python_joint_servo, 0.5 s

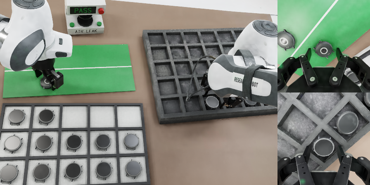R joints -3 -3 3 -141 0 138 43, 472 -394 48, 0 0 -100, -66 -75 0, 60. L joints -31 18 1 -117 0 136 15, 535 149 19, 1 0 -100, -67 -75 0, 68. Camera 3 -1 858, 51 -15 -85, -4 -99 15
right.servo_j([-0.051, -0.045, 0.057, -2.463, -0.001, 2.416, 0.757])
right.gripper.move(0.060)
left.servo_j([-0.543, 0.312, 0.022, -2.050, -0.006, 2.366, 0.269])
left.gripper.move(0.068)

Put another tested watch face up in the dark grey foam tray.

right.servo_j([-0.050, -0.077, 0.056, -2.453, 0.010, 2.373, 0.750])
left.servo_j([-0.544, 0.315, 0.021, -2.043, -0.006, 2.360, 0.267])
left.gripper.move(0.006)
